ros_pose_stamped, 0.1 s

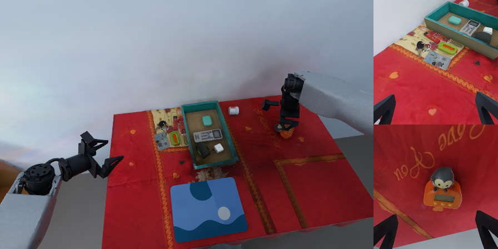R 563 -431 107, -12 -21 -97, 89 -45 -1, 86. L 478 278 188, 55 -67 -50, -77 -63 1, 89. Base. Head -8 56. Camera 171 53 775, 54 -7 -84, -13 -99 -1
right_pose: {position: {x: 0.5631, y: -0.4314, z: 0.1066}, orientation: {x: 0.846, y: 0.520, z: -0.108, w: 0.058}}
right_gripper: {position: 0.0863}
left_pose: {position: {x: 0.4777, y: 0.2784, z: 0.1879}, orientation: {x: 0.783, y: -0.368, z: 0.451, w: 0.218}}
left_gripper: {position: 0.0894}
base: {forward: 0.0000, left: 0.0000, turn_left: 0.000}
head: {pan: -0.143, tilt: 0.977}

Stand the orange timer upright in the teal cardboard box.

right_pose: {position: {x: 0.5693, y: -0.4657, z: 0.1117}, orientation: {x: 0.877, y: 0.465, z: -0.104, w: 0.063}}
right_gripper: {position: 0.0879}
left_pose: {position: {x: 0.4778, y: 0.2783, z: 0.1876}, orientation: {x: 0.783, y: -0.368, z: 0.451, w: 0.218}}
